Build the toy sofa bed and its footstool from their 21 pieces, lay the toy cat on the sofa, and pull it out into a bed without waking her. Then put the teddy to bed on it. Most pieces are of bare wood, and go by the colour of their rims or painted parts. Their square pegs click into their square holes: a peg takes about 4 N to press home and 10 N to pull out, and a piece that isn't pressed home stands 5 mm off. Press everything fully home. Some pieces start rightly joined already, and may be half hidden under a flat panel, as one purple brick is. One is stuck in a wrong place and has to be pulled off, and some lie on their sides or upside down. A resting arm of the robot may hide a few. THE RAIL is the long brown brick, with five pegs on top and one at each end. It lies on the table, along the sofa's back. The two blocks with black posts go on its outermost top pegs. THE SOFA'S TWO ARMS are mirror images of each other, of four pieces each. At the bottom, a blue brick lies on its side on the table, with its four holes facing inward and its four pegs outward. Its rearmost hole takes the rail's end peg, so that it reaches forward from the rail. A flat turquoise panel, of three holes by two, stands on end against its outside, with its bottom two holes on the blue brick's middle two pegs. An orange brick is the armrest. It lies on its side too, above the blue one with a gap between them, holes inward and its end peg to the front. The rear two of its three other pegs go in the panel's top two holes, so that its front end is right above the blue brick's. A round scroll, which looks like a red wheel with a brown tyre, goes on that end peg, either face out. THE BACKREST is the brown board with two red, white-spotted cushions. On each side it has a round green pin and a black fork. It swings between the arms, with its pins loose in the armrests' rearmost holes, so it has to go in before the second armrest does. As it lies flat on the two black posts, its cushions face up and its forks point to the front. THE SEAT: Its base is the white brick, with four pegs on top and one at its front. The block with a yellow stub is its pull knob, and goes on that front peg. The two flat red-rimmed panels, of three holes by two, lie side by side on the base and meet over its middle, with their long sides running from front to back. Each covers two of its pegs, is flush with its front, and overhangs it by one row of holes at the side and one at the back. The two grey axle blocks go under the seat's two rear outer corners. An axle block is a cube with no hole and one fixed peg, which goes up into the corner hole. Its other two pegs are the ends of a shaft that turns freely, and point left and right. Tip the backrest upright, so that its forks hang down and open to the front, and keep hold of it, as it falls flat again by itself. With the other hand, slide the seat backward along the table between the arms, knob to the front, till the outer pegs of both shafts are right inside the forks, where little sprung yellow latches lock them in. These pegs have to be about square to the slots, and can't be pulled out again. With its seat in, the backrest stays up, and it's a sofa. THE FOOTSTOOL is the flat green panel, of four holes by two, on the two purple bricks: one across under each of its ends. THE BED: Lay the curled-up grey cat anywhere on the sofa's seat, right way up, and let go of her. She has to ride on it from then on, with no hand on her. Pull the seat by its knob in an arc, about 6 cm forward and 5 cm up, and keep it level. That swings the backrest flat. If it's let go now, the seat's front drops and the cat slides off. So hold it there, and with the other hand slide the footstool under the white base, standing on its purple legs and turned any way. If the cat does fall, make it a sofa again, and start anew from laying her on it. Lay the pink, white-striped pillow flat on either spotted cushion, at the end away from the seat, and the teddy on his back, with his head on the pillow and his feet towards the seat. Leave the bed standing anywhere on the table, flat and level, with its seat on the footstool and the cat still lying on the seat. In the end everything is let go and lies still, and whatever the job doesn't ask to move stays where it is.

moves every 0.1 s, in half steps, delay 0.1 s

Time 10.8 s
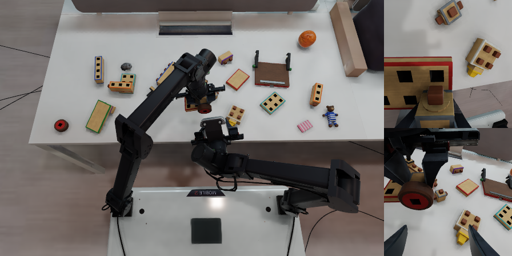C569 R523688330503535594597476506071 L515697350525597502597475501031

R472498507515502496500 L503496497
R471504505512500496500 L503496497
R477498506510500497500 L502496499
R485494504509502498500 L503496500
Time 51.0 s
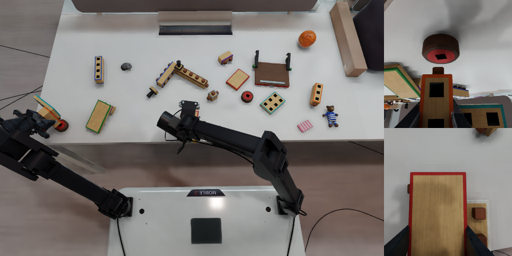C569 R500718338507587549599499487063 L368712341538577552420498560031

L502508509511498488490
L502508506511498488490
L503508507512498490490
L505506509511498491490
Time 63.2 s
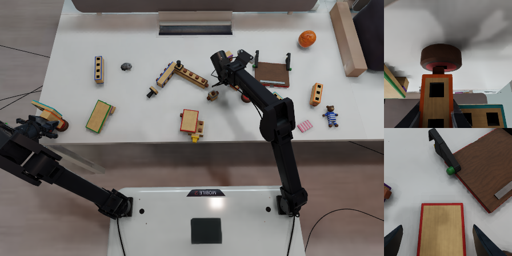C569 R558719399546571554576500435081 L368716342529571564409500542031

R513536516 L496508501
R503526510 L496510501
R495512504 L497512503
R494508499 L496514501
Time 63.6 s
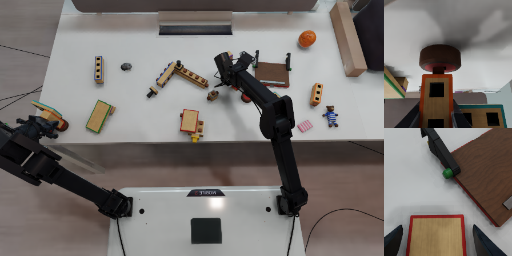C569 R561725401547570553575499434081 L368716343529570565409499542031

R496504498 L499516498
R496504498 L498510501
R496504498 L499518496496498501490
R496504498 L500528490490498500490
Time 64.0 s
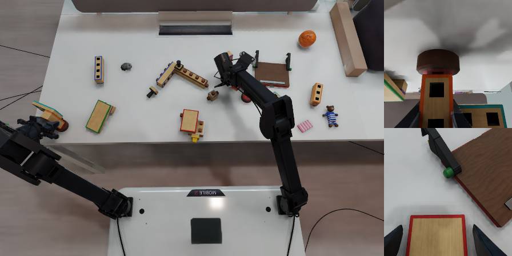C569 R561725402547570553575499434081 L367718343529570565409499542031

R496504498 L500526490490498500490
R497500500500500503460 L500528484487498500490
R498500501501500502460 L501532482486500501490
R500498500500500500460 L502536480483500501490
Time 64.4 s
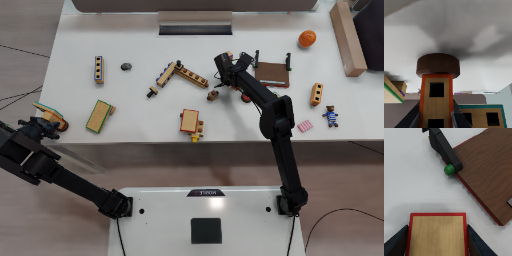C569 R561726401546571553576500435065 L367719343529571565409500541031

R500498500500500500460 L502536480483498501490
R500498500500500500460 L501540476480498501490
R500498500500500500460 L500546474477498500490
L502550470474498500490
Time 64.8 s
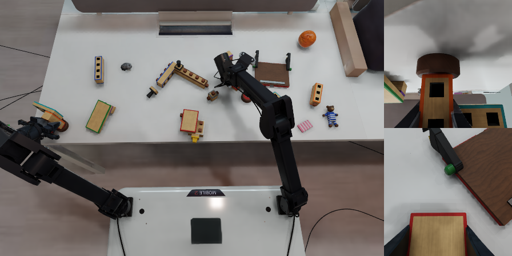C569 R561726401546571553576500435063 L367719343529570565409500541031

L502552470474498500490
L502552470476498502490
L499550470476498502490
L501550469476498502490
L502552470474498503490
L502550470474498503490
L501550469474496503490
L499550470474496503490
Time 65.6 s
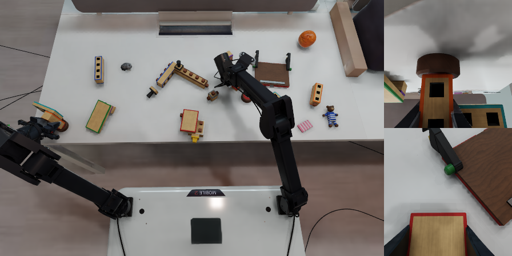C569 R561726401546571553576500435063 L367719343529570565409500541031

L499552470473498501490
L499552470473498501490
L501550469474498503490
L501550469474498503490
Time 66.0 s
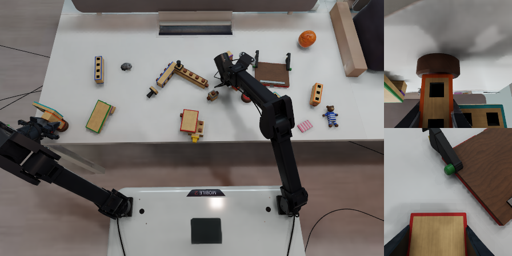C569 R561726401546571553576500435063 L367719343529570565409500541031

L501552469474498503490
R497480500 L498534478483498504490
R495462497500496500490 L497516487490498503490
R484462490498484501490 L498506494496500501490
R472466484498474501490 L498496501501500502490
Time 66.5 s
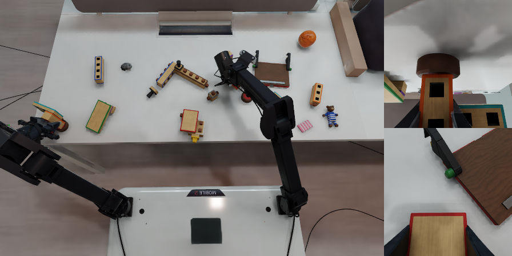C569 R560722401545572553577500436063 L367719343529570565409500541031

R462478479498464501490 L500478503500502503490
R459486474500460500490 L500462503498504504490
R460488473503458500490 L499462506498510514490
R460486473503458500490 L499472508499516524490
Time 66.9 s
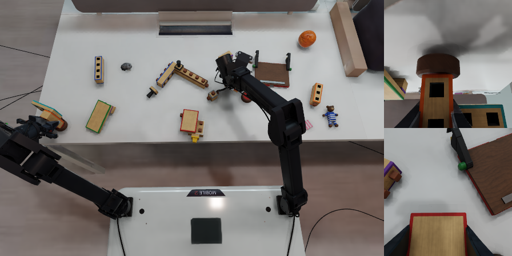C569 R555718396532573560589499454063 L367716343529572563409500542031

R460486473503458500490 L496486508497522531490
R462486472503456500490 L495492509494526533490
R461488470503456500490 L492494509495528535490
R461488470504458499490 L492494509495528535490
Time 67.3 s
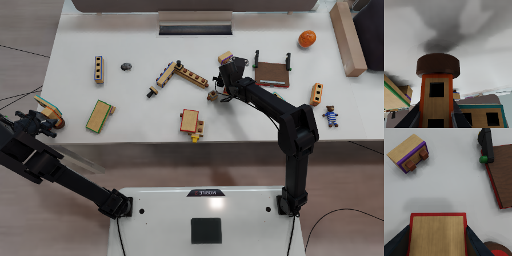C569 R549716389515573566598499479063 L367715344525578557417486555031

R459488471503458500490 L492496506495528535490
R459488471503456500490 L492496509495528535490
R459488471503456500490 L490496510496528537490
R458488470503456500490 L489492512497528538490
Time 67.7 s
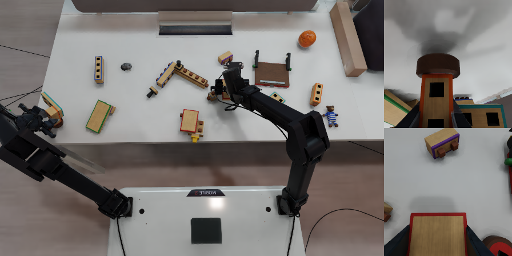C569 R542714383497573568600500505063 L366716345519585550432475569031

R456488468503456500490 L486492511497528538490
R458488467503456500490 L486494511497528538490
R458488467503456500490 L488496510494528538490
R457488465503456500490 L486494511496528539490
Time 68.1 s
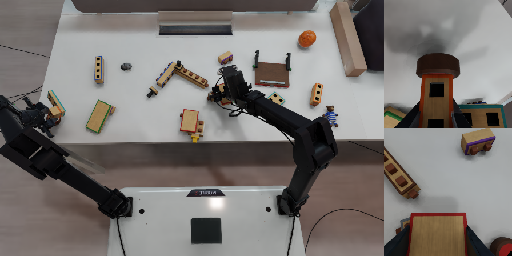C569 R535712377479573565595500531063 L365716347509589544452465580031

R461492467504460502490 L486492511497528538490
R464494468504462502490 L483492511497528538490
R471508477503472503490 L484492513496528539490
R477520485503480503490 L484492513496528539490
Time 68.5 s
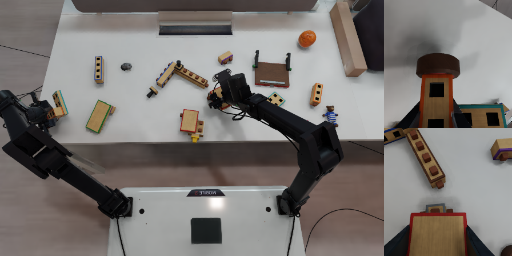C569 R530711371465573559585499552063 L364717349499591540475461588031

R487516493501488502490 L483490514496528539490
R490508498501494502490 L480490513496528539490
R493504501 L481490515497528541490
R493506501 L483490514499528540490
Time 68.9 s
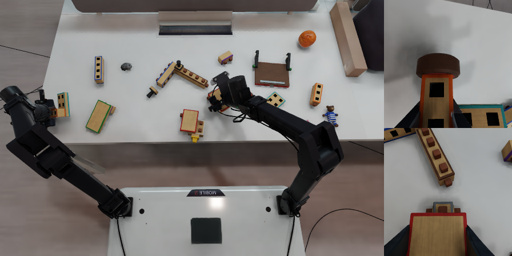C569 R528712370461572557582499557063 L363718351488592538499461592031

R494506499 L481488515499528540490
R494506499 L478486515497526541490
R496506498 L480486516497526541490
R496504498 L480486516497528541490
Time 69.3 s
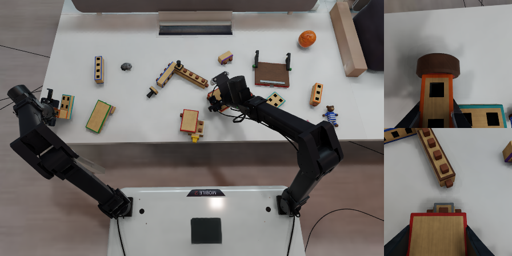C569 R528712370461572557582499557063 L362719353477589539523466591031

L480484516498528542490
L478482518498526542490
L478482518498526542490
L478482518498526542490
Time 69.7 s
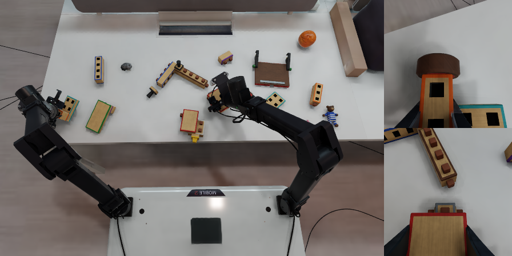C569 R527713370460572557582500558063 L361719355466585541546476586031

L478482518498526542490
L479480519498526542490
L480480516499524540490
L480482516500520538490
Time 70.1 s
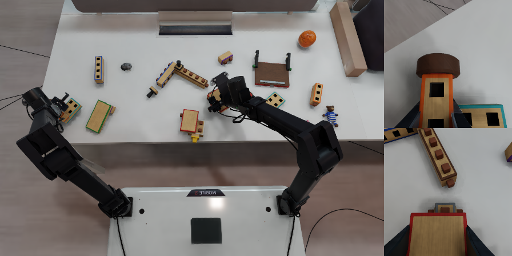C569 R527713370460572557582500558063 L360720356458578545564490577031

L482490512501512530490
L483492511503506520490
L485494510503502513490
L485500507503500510490
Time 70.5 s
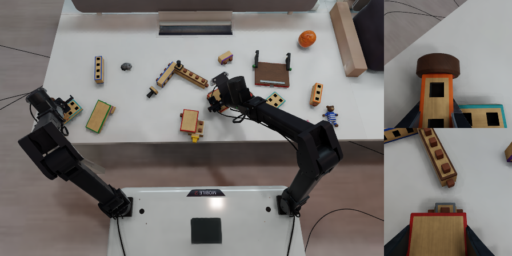C569 R527713370460572557582500558063 L359721358453574548571499571031

L488500504503500510490
L488496504503498510490
L487492506505498509490
L487496506503498507490
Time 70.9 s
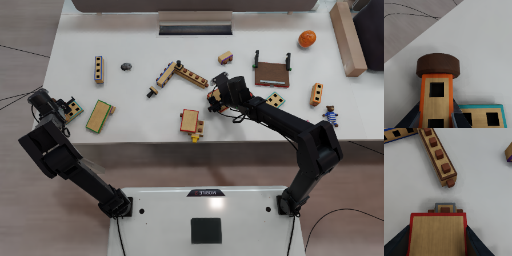C569 R527713370460572557582500558063 L359723358452573549572500570031

L488498504502498506490
L490498503
L491498502
L493498501
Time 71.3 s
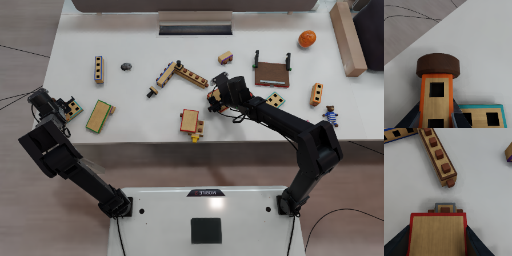C569 R527713370460572557582500558063 L359723359451572550572500570031

L493498501
L492498499
L493498501
L494498499
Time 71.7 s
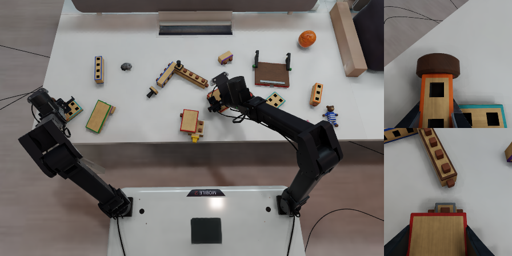C569 R527713370460572557582500558063 L358723359451571550571500570031

L496498498
L496498498
L496498498
hold
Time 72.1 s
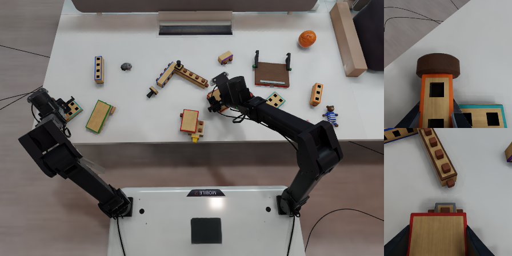C569 R527713370460572557582500558063 L358723359450571550571501570031

hold
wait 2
R489498506 L500498500500500500520
R482500512 L500498500500500500520
R477502513 L500498500500500500516
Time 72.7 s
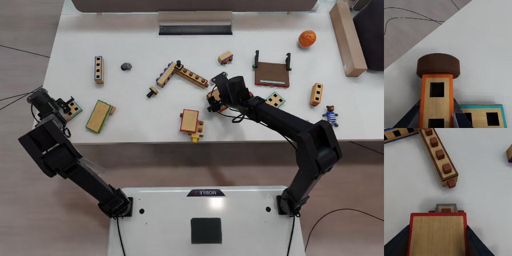C569 R526713370460572557581500558063 L357723358449571549571502571040

R482506512 L503498503
R490506510 L510486497
R498504507 L517474489
R502498506 L519468485
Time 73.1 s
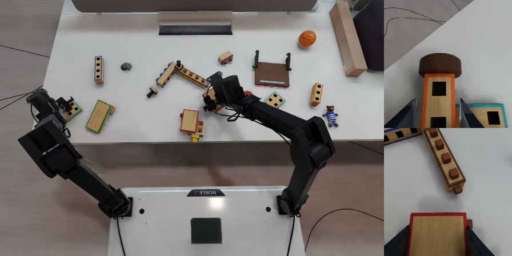C569 R523715371460572556581500559063 L358722358449571549571502571049

R502496506 L517472486
R504496505 L517480489
R503496503 L514490492
R503496503 L512492493
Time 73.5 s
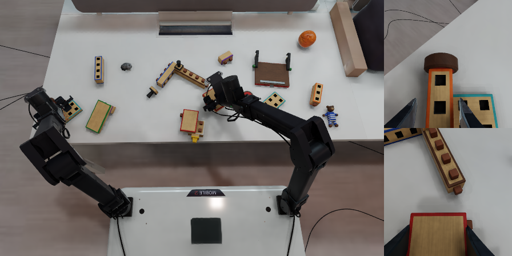C569 R523715372460572556581500559063 L360716356449570550571502571049

R503496503 L511492491
R501496502 L509488492
R501498502 L511488494
L512488493
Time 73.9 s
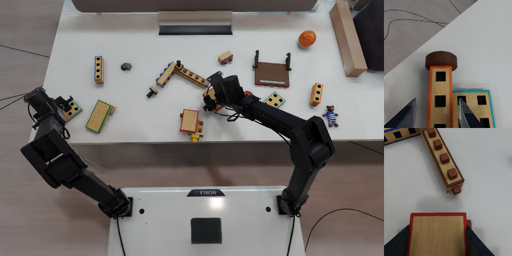C569 R523715372460572557581499558063 L361714355449570550571502571049

L509492492
L506496495
L505500496
L506500498
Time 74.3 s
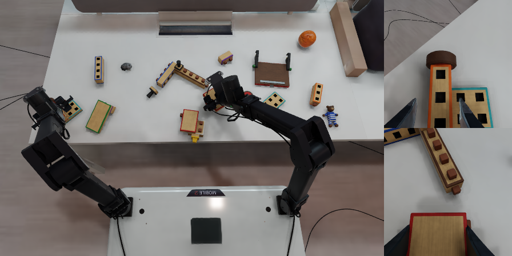C569 R523715372460572557582499558063 L362713354449570550571502570049

L504500499
L504500499
hold
hold
hold
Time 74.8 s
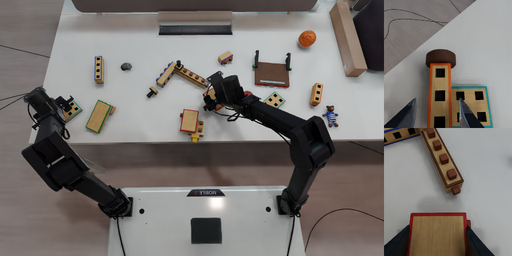C569 R523715372460572557582499558063 L362713354449571549571502570049

hold
R500500500
R501502502
R501504502
R500508500
R499512498
R499516498
